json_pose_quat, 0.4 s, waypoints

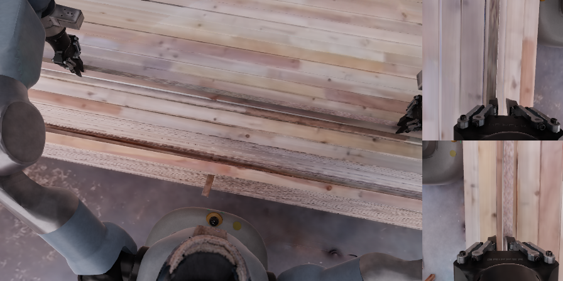R 473 -458 832, -13 0 -99, 99 0 -13, 16. L 471 461 833, -13 -1 -99, -99 0 13, 16. Camera 140 8 1628, 25 5 -97, 19 -98 0
{"right": {"position": [0.473, -0.458, 0.832], "rotation": [0.047, -0.704, -0.707, 0.047], "gripper": 0.016}, "left": {"position": [0.471, 0.461, 0.833], "rotation": [0.049, 0.707, -0.704, -0.044], "gripper": 0.016}}

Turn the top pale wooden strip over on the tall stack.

{"right": {"position": [0.473, -0.458, 0.825], "rotation": [0.046, -0.704, -0.707, 0.050], "gripper": 0.000}, "left": {"position": [0.471, 0.462, 0.825], "rotation": [0.049, 0.710, -0.701, -0.045], "gripper": 0.000}}
